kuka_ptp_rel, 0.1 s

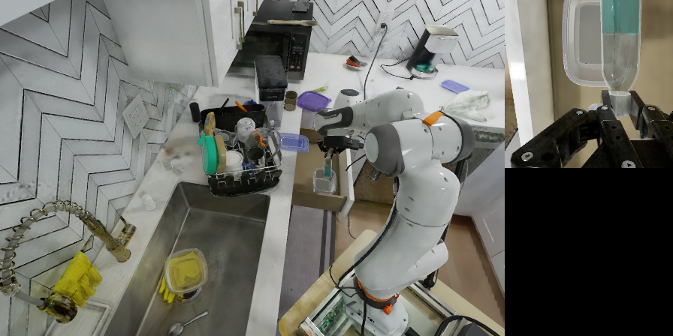R joints -22 12 -14 -122 6 135 10, 462 -338 -10, 1 0 -100, 77 63 1, 22. Camera 51 477 872, 50 -42 -76, -64 -76 0

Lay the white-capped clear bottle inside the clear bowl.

PTP_REL {A1 -0.14, A2 1.57, A3 0.17, A4 -0.29, A5 0.70, A6 1.84, A7 -0.56}
GRIP(0.1)
